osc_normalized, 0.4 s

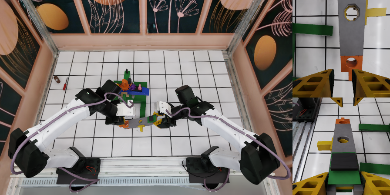R 175 -56 162, -3 84 -54, 100 3 -1, 34. L 181 91 166, 6 -42 -90, -100 -3 -5, 21. Camera -167 -5 967, 49 -1 -87, -1 -100 1

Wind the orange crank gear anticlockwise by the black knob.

[0.136, 0.055, -0.156, 0.106, 0.004, -0.036, 1.00, 0.128, -0.159, 0.193, -0.090, -0.108, 0.358, 0.52]
